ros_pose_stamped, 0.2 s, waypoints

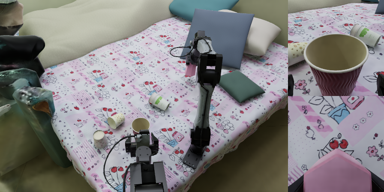R 243 -687 122, 27 -36 -89, -84 -55 -4, 54. L 233 -89 99, 59 -79 -16, -80 -59 0, 96. Camera -64 360 901, 37 -60 -71, -85 -53 0
right_pose: {position: {x: 0.2431, y: -0.6866, z: 0.1223}, orientation: {x: 0.853, y: -0.468, z: 0.212, w: 0.093}}
right_gripper: {position: 0.0541}
left_pose: {position: {x: 0.2332, y: -0.0887, z: 0.0993}, orientation: {x: 0.678, y: -0.343, z: 0.580, w: 0.292}}
left_gripper: {position: 0.0957}

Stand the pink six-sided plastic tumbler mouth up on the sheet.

right_pose: {position: {x: 0.2864, y: -0.6488, z: 0.1402}, orientation: {x: 0.842, y: -0.479, z: 0.242, w: 0.055}}
right_gripper: {position: 0.0519}
left_pose: {position: {x: 0.2316, y: -0.0823, z: 0.1339}, orientation: {x: 0.674, y: -0.276, z: 0.587, w: 0.354}}
left_gripper: {position: 0.0924}
